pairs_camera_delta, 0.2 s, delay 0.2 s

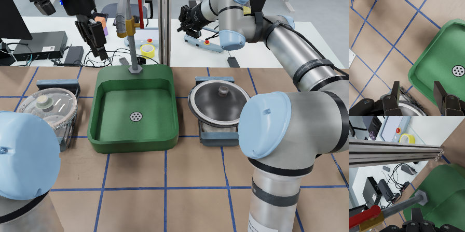R 25 -351 919, -54 4 84, 48 84 26, 0. L -210 -174 644, 21 80 57, -60 -35 72, 46. Camera 869, 3 -62 -79

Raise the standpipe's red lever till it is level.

R: position x=-104 y=-109 z=+13 rotation rx=+18.2 ry=-16.3 rz=+9.8 grip=-1 | L: position x=+0 y=+0 z=+0 rotation rx=+0.0 ry=+0.0 rz=+0.0 grip=+1
